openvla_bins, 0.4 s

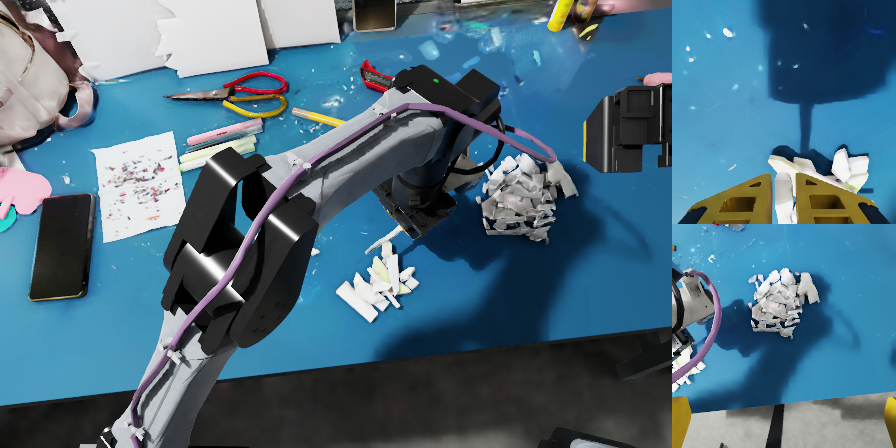R 286 -72 472, 2 -3 100, 100 0 -2, 93. L 98 -3 730, 1 45 90, 60 71 -36, 7. Camera 719, -3 -44 -90

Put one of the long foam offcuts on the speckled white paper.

128 128 128 128 128 128 255 128 129 128 128 128 128 7
